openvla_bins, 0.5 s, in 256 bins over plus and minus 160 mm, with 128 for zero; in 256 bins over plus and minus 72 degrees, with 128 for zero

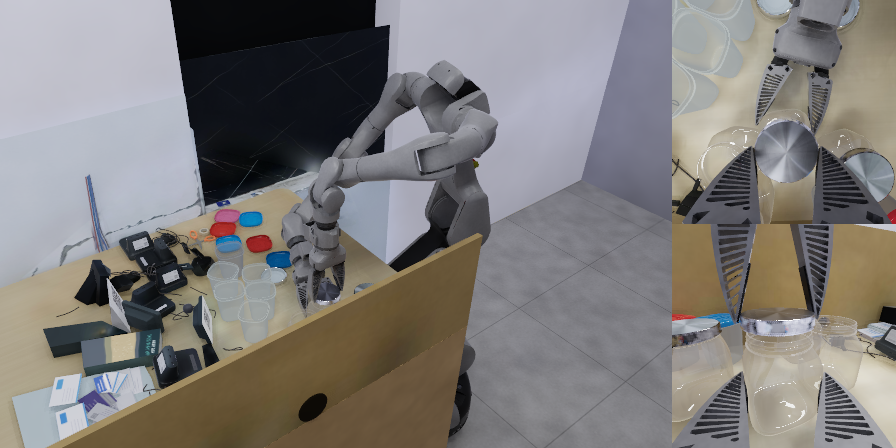R -43 259 1812, 32 74 -59, -94 19 -28, 96. L -27 199 1745, 0 83 56, 83 -31 46, 83. Camera 1294, 0 -83 -56

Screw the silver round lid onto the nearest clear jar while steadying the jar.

128 128 128 128 128 128 118 128 135 133 128 128 128 154
